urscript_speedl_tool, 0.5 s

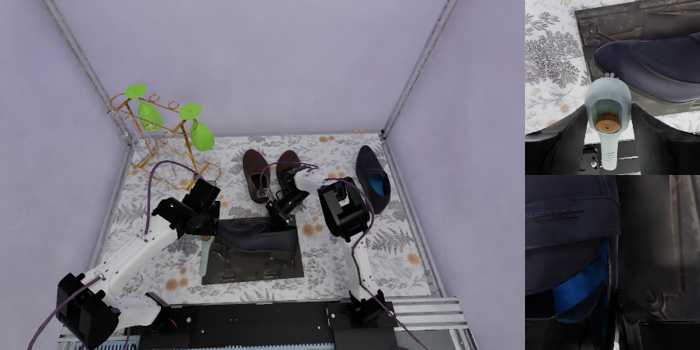R 29 932 390, -70 52 -49, 15 78 61, 9. L -175 816 356, 6 89 44, 100 -2 -7, 42. Camera 973, 0 83 56, 100 0 0

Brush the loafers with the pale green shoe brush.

speedl(in_tool([0.000, 0.000, 0.000, 0.00, 0.01, 0.00]), a=5) # right
rq_move(255) # right
speedl(in_tool([0.001, 0.000, 0.000, 0.00, 0.01, 0.00]), a=5) # left
rq_move(255) # left
